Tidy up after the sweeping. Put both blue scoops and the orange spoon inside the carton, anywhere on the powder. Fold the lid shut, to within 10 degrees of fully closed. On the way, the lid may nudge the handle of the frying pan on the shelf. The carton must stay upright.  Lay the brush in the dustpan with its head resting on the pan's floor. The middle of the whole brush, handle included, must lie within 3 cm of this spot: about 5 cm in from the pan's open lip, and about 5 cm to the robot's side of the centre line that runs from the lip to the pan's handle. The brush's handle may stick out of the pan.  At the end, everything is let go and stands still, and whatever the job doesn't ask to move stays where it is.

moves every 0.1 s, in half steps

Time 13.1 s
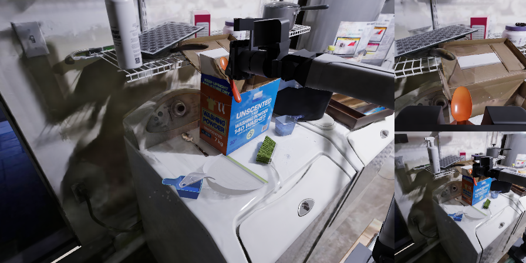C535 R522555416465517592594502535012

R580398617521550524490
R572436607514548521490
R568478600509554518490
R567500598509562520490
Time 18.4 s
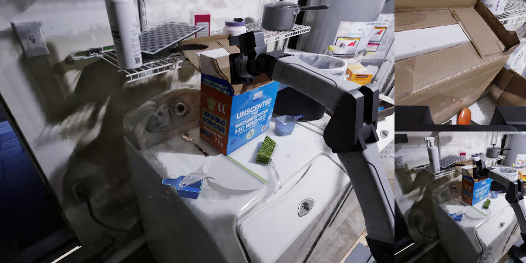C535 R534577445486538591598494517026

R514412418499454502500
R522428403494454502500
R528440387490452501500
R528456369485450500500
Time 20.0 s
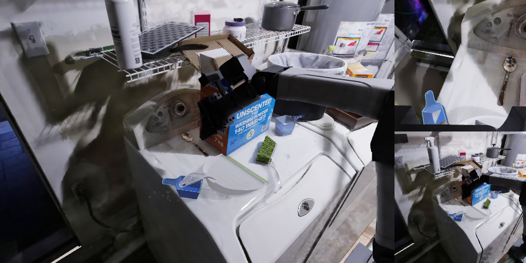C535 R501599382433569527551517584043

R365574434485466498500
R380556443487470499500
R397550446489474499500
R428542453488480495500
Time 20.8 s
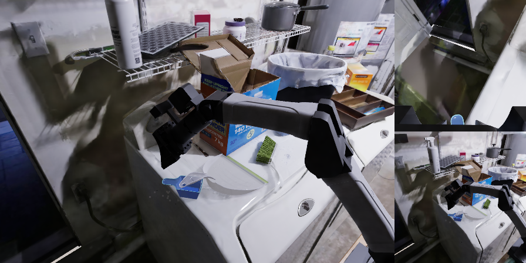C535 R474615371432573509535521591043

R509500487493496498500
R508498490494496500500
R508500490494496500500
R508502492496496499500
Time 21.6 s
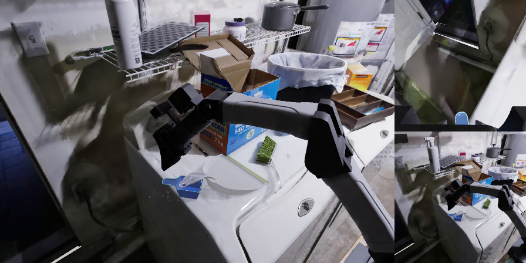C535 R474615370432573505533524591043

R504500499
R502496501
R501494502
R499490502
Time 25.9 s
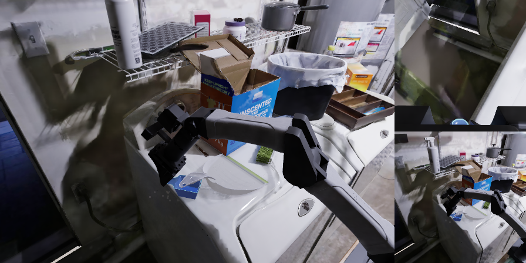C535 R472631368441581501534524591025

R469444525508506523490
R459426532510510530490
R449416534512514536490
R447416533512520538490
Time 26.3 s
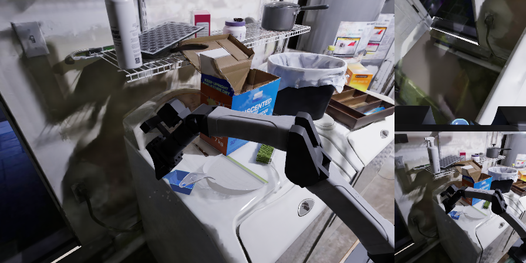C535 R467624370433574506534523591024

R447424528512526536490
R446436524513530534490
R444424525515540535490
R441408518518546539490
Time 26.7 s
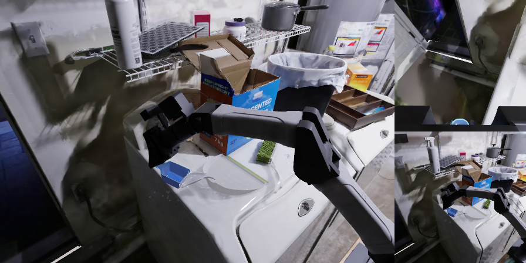C535 R462617374426564521544522587024

R467364523525544539490
R497324536530542538490
R541306555533530531490
R572304568533522524490
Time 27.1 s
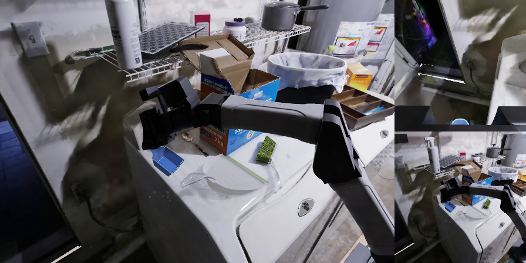C535 R461595375422550539553517583024

R604328572530512513490
R620360572530506503490
R636396560527502491490
R639420542525500485490
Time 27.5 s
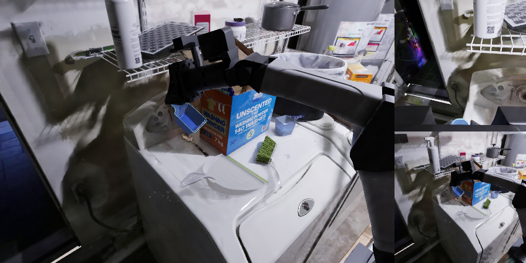C535 R480567387422536552558507581024

R640434528525496483490
R640436521526496483490
R641438527530496482490
R642438535532498481490
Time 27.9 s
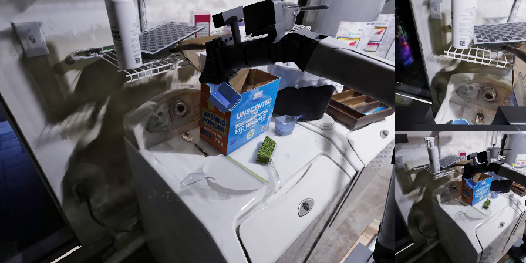C535 R504553393425532559559491580024

R634452554537496476490
R624468571540496471490
R609472593547494465490
R597472609552492464490
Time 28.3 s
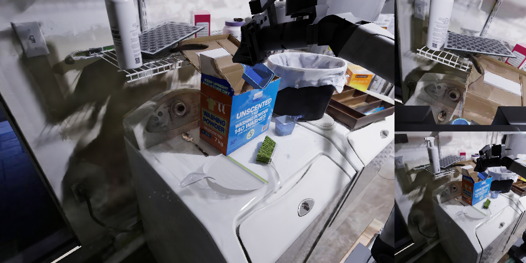C535 R526543405431525567559467573024

R574466632559488466490
R554458651564486469490
R522482672562488476490
R502508681558492483490
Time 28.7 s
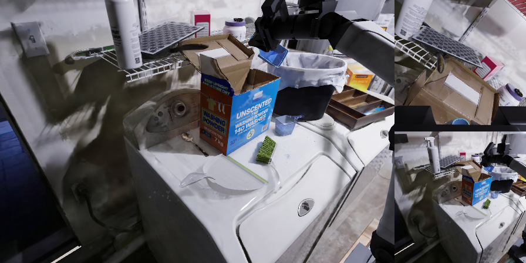C535 R538537428433514573552439560024

R490548674537500499490
R486572667522506513490
R499588639499516529490
R513592614484524541490
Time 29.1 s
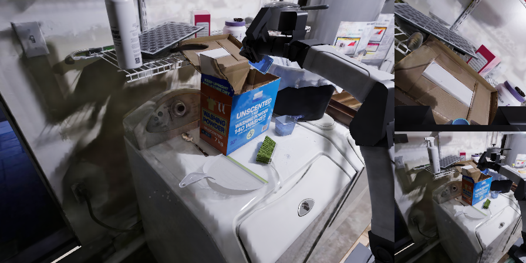C535 R537553452436510576556438555024

R529584586472530551490
R539580570465536555490
R543586561460538554490
R542602557455538551490
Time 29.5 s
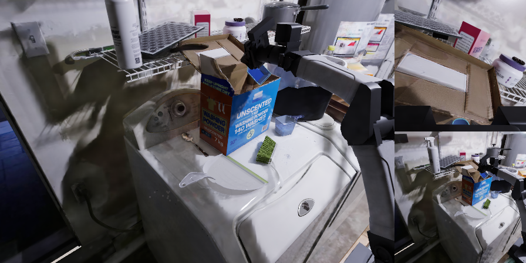C535 R542561460446509584576461552024

R542618557453538550490
R541622555452538548490
R540608551455538543490
R539592546461536539490
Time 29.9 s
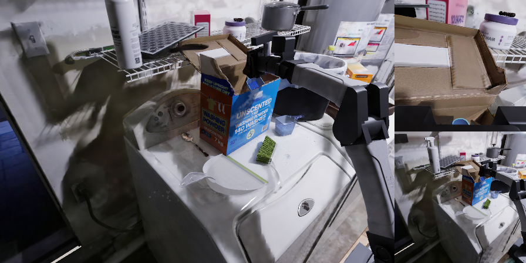C535 R548576466459518589589487544024

R534570535467532531490
R527562526474526526490
R520552520480518518490
R512550515485512512490
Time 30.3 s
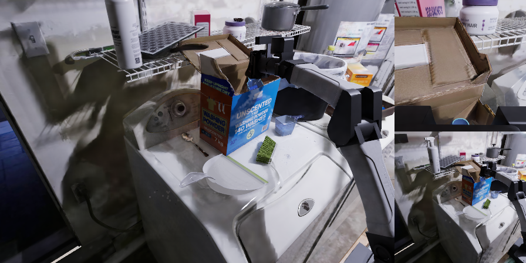C535 R551579469466522592594500535024

R508548514487508507490
R508546514489506505490
R508544514490506503514
R508542514492504502514
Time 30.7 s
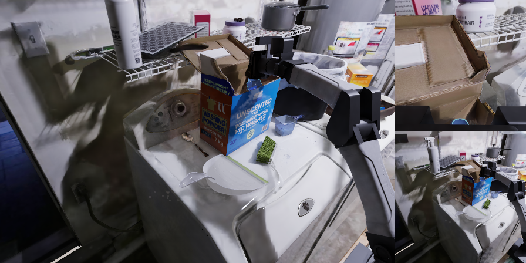C535 R551580469467523592594503533032

R507538511492504502512
R506528507494502502500
R503514503
hold
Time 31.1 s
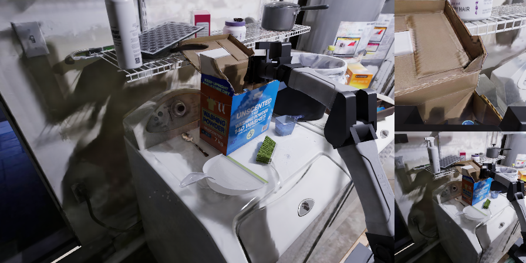C535 R552585471469526591595505531038

R498494499
R498494499
R498494499
R498494499
R498494499
R498494499
R498494499
R498494499
R498496499
R498496499
R498496499
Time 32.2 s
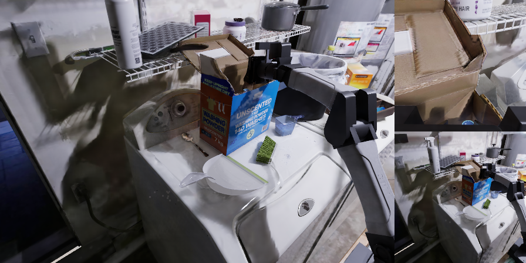C535 R552586471469526591595505531038

R499494498
R500490500
R500490500
R502454493508504500500
R503418487516510500500
R514388474521514501500
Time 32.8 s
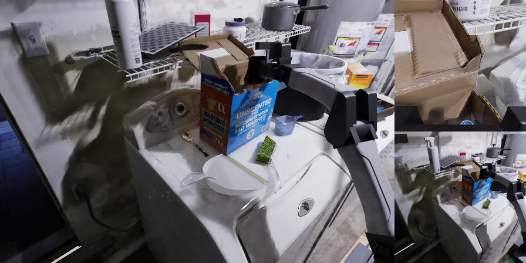C535 R553584471471525592596504529038

R521360461525518502500
R542360439517520502500
R564374428507520502500
R598422416486522504500
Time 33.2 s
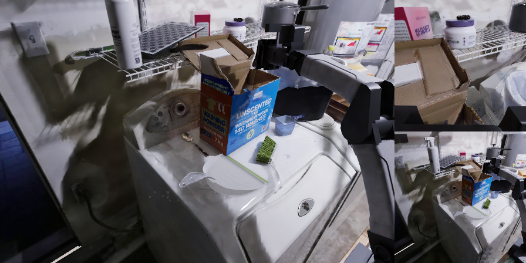C535 R558564462477517596597503523038

R623468410468524502500
R646542416447530502494
R651598423432532501494
R634654426418534503492
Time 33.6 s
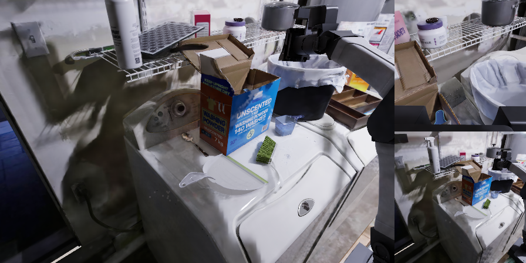C535 R580561452490532594599507508030

R612688423408534505500
R589704431413532506495
R578714449419532507500
R562706467434530507500
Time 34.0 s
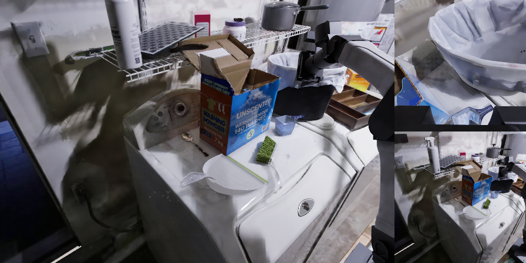C535 R595584444502562578599510490024

R556694475446528506500
R542660481458522507500
R534620489472518505500
R522572496484512502500
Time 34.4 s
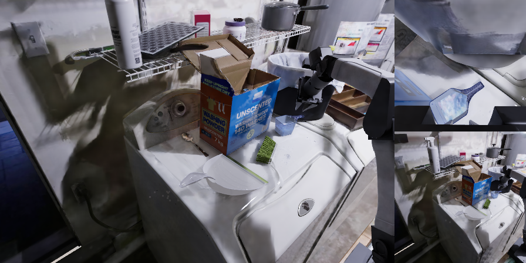C535 R601606441507577564597509478024

R513542501492508502500
R507526504496506501500
R505526503496506499500
R506526500494504500500
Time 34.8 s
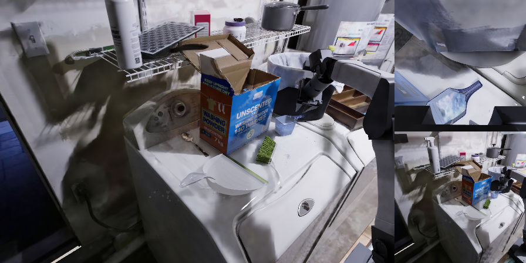C535 R601607441508577563597509477024

R506526500494504500500
R504526501494504500500
R504522499494504500500
R504512499
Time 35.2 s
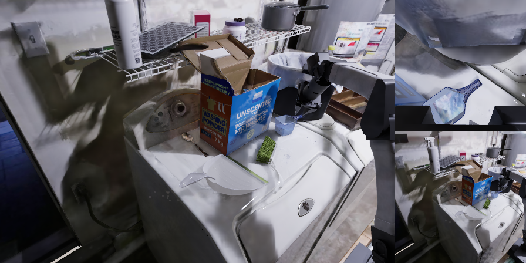C535 R602611441509579561596509475024

hold
R501492498
R501492498
R502490499
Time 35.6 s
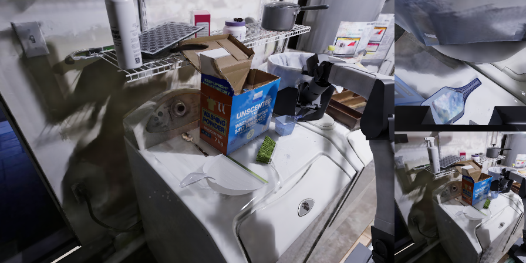C535 R602611441509579560596508474024

R500490500
R501490502
R501496502
R500498500
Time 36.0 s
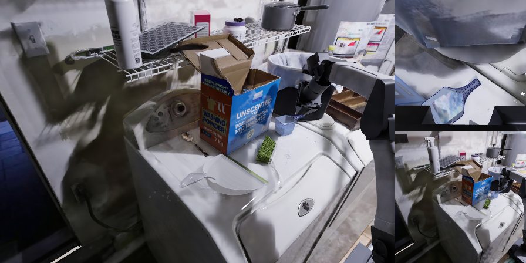C535 R602610441509579561596508474024

hold
R503514510
R505530517
R507550527
R507566535
R505566536
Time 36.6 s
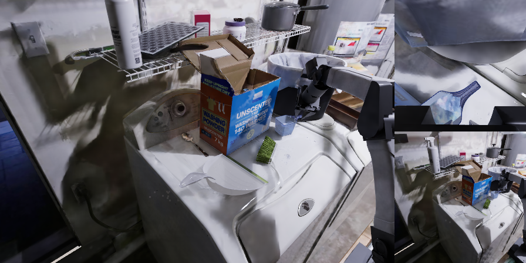C535 R604617444510580559596508473024

R503562534
R501548527
R500538523506498500500
R498526517
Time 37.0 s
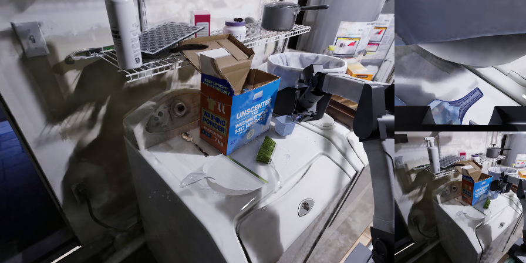C535 R604622447510579560596508473024

R497524511
R498522507
R497522503
R496524501498496501495
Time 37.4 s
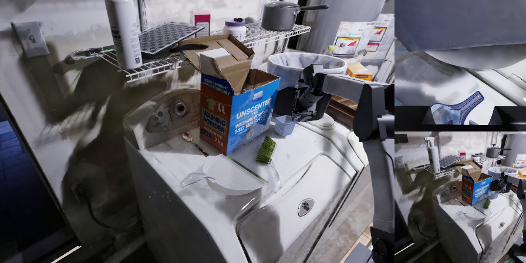C535 R604622448510578562596509473024

R498526499498496501495
R498522499496498501495
R498516499498498501493
R498506501500498500492
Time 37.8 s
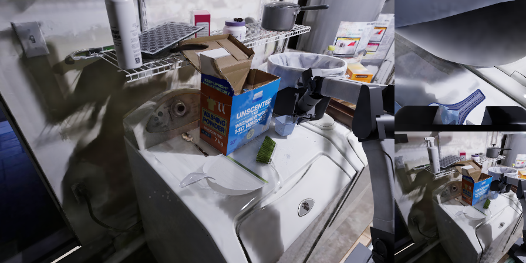C535 R604626448510579560596508473010

R499496502502498499493
R499492502502498499495
R498492501500498500495
R500492500500498500496
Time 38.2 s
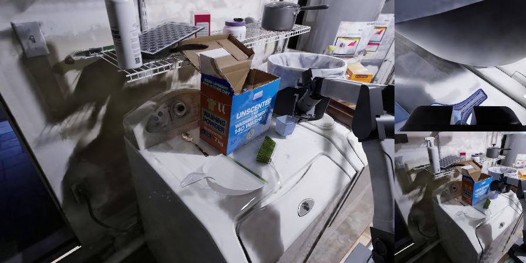C535 R604626448510579561596508473001

R498492501
R498492501
R498492501500500500506
R500492500
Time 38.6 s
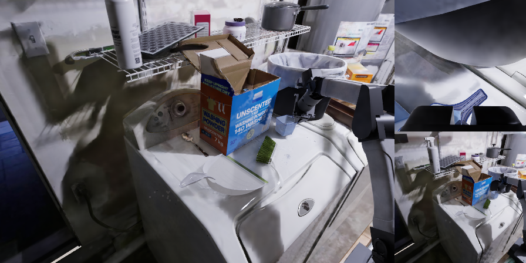C535 R604626448510579561596508474001

R499494502
R499496502
hold
hold
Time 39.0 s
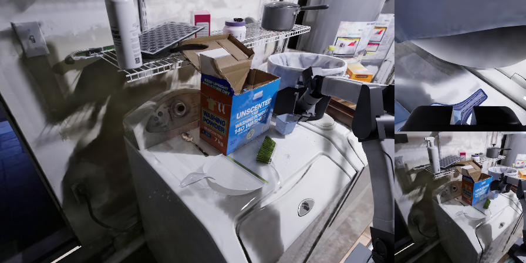C535 R604624448510579561596508474001

R499504498
R499504498
R500504500
hold
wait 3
